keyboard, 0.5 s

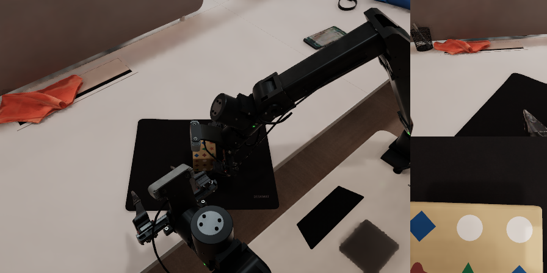R 11 688 480, -51 86 -5, -8 1 100, 79. L -94 548 326, -64 11 76, 77 1 64, 87. Camera 704, 0 77 63, 100 0 0

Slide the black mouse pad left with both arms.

R> d22 r27 w2 e1 j1 z8 L> a21 f28 w39 k9 e15 l5
